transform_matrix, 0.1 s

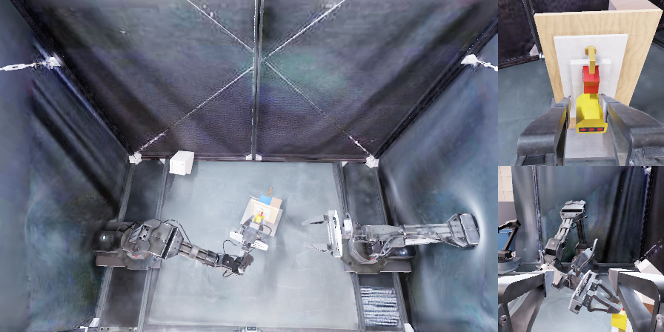R -7 -174 314, -2 100 4, 100 2 1, 58. L 85 -14 150, 92 -32 -24, -33 -94 0, 30. Camera -219 18 1251, 44 0 -90, 2 -100 1
right matrix: -0.005 1.000 -0.020 -0.007 -0.044 0.019 0.999 -0.174 0.999 0.006 0.044 0.314; gripper: 0.058
left matrix: 0.225 -0.332 0.916 0.085 -0.082 -0.943 -0.322 -0.014 0.971 -0.003 -0.239 0.150; gripper: 0.030

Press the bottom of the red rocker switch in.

right matrix: -0.005 1.000 -0.020 -0.007 -0.043 0.019 0.999 -0.174 0.999 0.006 0.043 0.314; gripper: 0.059
left matrix: 0.232 -0.365 0.902 0.033 -0.087 -0.931 -0.355 -0.001 0.969 0.004 -0.248 0.166; gripper: 0.058
